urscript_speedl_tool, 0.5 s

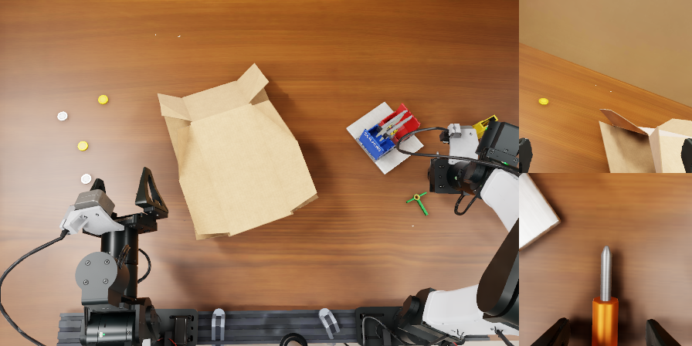R 391 882 277, 1 93 36, 100 -1 0, 48. L -228 711 210, -7 7 99, 94 -34 9, 92. Camera 896, 0 95 30, 100 0 0

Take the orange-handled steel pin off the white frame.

speedl(in_tool([-0.003, -0.001, -0.001, 0.00, 0.00, 0.00]), a=5) # right
rq_move(255) # right
speedl(in_tool([0.000, 0.000, 0.000, 0.00, 0.00, 0.00]), a=5) # left
rq_move(0) # left
